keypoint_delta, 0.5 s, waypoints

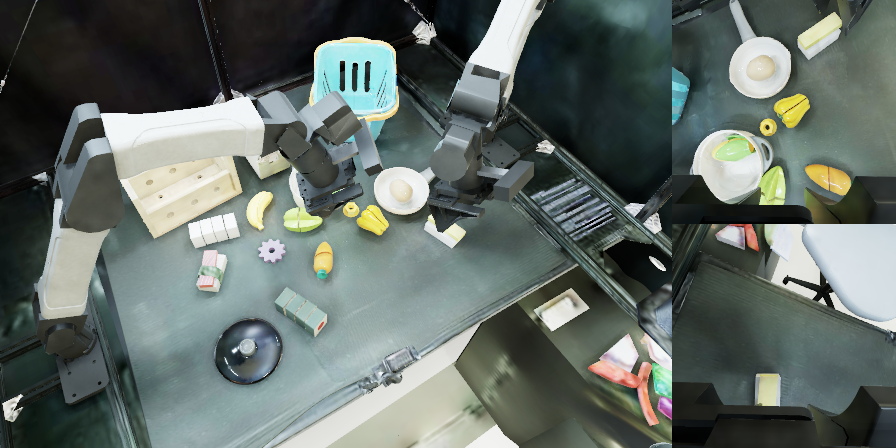R 208 708 499, 20 90 -39, -66 -17 -73, 53. L -31 674 512, 36 91 21, 22 13 -97, 50. Camera 781, 0 82 57, 100 0 0

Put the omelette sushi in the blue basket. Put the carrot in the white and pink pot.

R501499502497503500491497495 L523509433519487562423512502
